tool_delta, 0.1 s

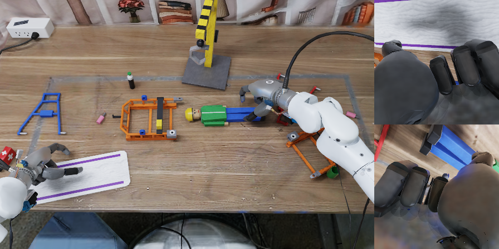R 184 837 561, -24 97 0, 5 1 -100, 57, tips -40 -137 230, -36 -201 231, -10 -145 132, 11 -149 125, 27 -153 115. L -331 843 377, 51 84 18, -65 24 72, 70, tips -38 126 238, -37 207 238, -4 146 139, 19 148 135, 33 153 123. Camera 879, 0 86 52, 100 0 0

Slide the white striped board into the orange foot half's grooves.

R509506473499502498503t500500500i500500500 L509503505500500500502t500500500i500500500
